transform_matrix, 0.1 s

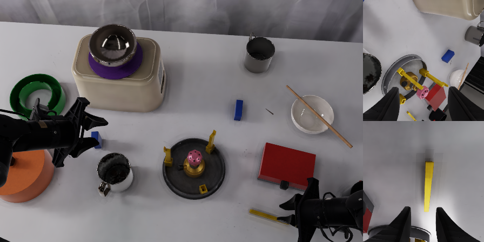R 220 -230 59, 13 49 -86, -97 24 -1, 25. L 338 219 209, 41 -58 -71, 62 -39 68, 48. Camera 5 6 981, 43 3 -90, 7 -100 0
right matrix: -0.204 -0.971 0.127 0.220 -0.835 0.240 0.494 -0.230 -0.510 -0.005 -0.860 0.059; gripper: 0.025
left matrix: 0.672 0.618 0.409 0.338 0.714 -0.394 -0.578 0.219 -0.196 0.680 -0.706 0.209; gripper: 0.048

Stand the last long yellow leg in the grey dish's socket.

right matrix: -0.207 -0.972 0.116 0.215 -0.831 0.237 0.503 -0.229 -0.516 0.007 -0.856 0.055; gripper: 0.026
left matrix: 0.671 0.617 0.410 0.338 0.715 -0.393 -0.578 0.219 -0.196 0.681 -0.706 0.209
